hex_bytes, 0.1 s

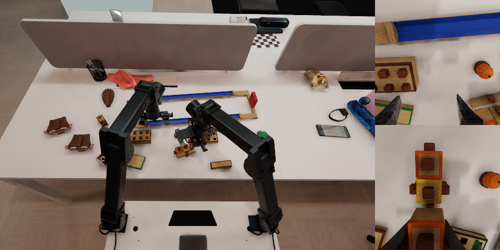R 42 825 421, -24 97 -8, -33 -1 94, 31. L -136 811 504, 0 100 0, 100 0 7, 64. Camera 915, 2 85 53, 100 -2 0

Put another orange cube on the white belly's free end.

7FF7FA820800800800FFF800800800800800800433
